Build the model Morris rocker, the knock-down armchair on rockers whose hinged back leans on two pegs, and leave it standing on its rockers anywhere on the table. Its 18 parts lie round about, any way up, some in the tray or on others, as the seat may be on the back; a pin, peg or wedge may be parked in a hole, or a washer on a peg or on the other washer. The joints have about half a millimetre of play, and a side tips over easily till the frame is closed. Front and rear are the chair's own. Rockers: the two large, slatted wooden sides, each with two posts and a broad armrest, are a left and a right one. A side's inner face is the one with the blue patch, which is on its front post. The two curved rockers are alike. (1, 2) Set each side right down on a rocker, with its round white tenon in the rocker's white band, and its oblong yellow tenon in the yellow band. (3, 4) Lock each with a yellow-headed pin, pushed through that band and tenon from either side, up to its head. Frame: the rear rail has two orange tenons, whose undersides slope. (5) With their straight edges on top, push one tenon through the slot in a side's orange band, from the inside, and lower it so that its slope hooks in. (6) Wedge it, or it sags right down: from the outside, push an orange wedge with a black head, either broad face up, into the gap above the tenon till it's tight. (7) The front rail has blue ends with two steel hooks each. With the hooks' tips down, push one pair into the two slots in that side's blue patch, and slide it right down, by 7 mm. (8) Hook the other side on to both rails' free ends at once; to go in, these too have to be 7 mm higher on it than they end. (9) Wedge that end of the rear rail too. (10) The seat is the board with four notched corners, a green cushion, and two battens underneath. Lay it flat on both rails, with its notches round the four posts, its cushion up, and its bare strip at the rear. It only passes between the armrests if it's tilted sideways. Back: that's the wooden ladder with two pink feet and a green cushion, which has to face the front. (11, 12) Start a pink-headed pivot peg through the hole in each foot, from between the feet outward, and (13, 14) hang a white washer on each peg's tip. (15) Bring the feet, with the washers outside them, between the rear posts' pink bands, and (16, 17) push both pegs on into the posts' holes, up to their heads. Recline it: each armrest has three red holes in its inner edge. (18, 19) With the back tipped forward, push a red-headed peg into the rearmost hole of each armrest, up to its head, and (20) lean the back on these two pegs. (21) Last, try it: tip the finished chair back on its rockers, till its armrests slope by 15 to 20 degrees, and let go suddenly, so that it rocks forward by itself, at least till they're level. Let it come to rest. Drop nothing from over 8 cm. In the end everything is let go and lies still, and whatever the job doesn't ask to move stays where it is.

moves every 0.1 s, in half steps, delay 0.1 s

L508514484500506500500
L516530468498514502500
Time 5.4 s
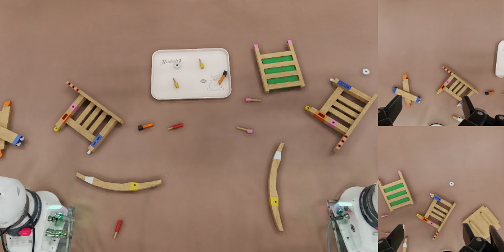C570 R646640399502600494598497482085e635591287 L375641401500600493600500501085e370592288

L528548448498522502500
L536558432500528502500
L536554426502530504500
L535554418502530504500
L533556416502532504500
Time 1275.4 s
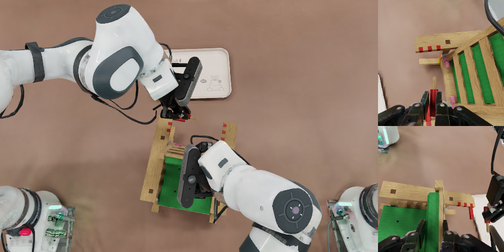C570 R494689294453578541516462591027e625609216 L497696327536591479470490405011e382591278

L586566517496476502490
L572566518496482502490
L558562518496486502490
L546560522498490502490
L538554522500492502490
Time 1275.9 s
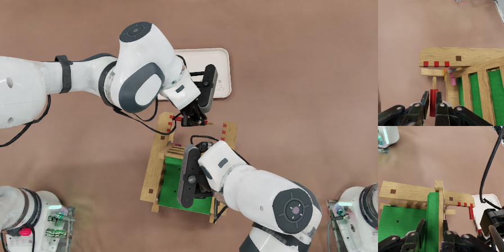C570 R494689294453578541516462591027e625609216 L506704326539590481479488403011e391593280

L532550522500494502490
L528546522500494502490
L526540522
L524540522
L524542522
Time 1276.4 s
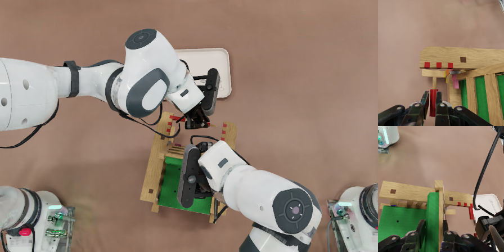C570 R494689294453578541516462591027e625609216 L508708326539590482481488403011e394594281

L524544522
L524542522
L522538522
L522532522
L522528522
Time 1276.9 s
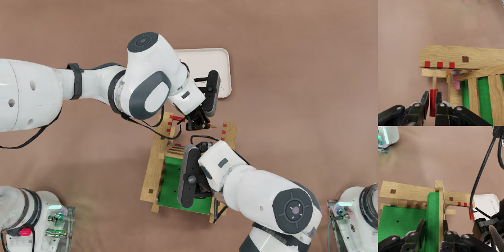C570 R494689294453578541516462591027e625609216 L508710326538590482482488402011e396595282

L522526522
L522526522
L518526520
L512526516
L506520512
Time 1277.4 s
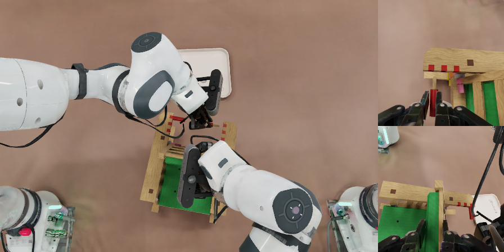C570 R494689294453578541516462591027e625609216 L511712328539590482482488402011e398596283

L500508506
L496498502
L494492498
L494492496
L494492494
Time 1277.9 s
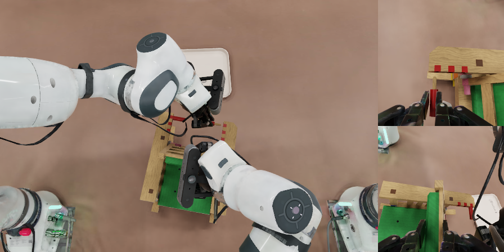C570 R494689294453578541516462591027e625609216 L512714329538591482482489402011e401597284

L494492492
L494492492
L492494494
L492498494
L490500496
